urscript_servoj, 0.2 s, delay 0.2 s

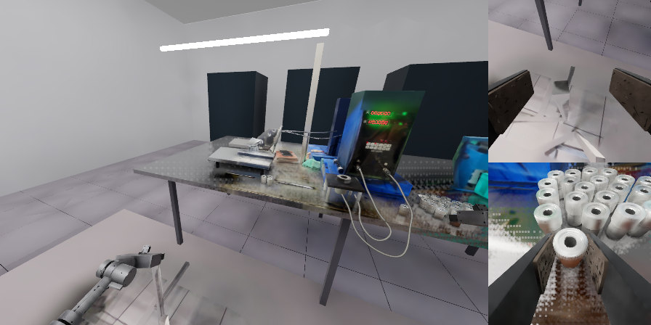R joints 101 -73 -25 -84 43 76 -30, 613 -849 34, 80 -18 -57, -21 -98 0, 30. L joints 76 112 -96 -83 7 45 -16, 665 428 -273, 73 -2 -68, 1 -100 4, 78. Torso joints 85. Base. Camera 70 0 445, 94 0 -34, 1 -100 2
servoj([1.7669, -1.2694, -0.4388, -1.4706, 0.7454, 1.3244, -0.5181]) # right
rq_move(157) # right
servoj([1.3224, 1.9485, -1.6812, -1.4572, 0.1302, 0.7909, -0.2725]) # left
rq_move(1) # left
set_torso([0.085])
set_base([0.000, 0.000, 0.0000])

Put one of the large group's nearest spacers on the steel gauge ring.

servoj([1.7662, -1.2482, -0.4319, -1.4971, 0.7468, 1.3713, -0.4915]) # right
rq_move(175) # right
set_base([0.000, 0.000, -0.0003])
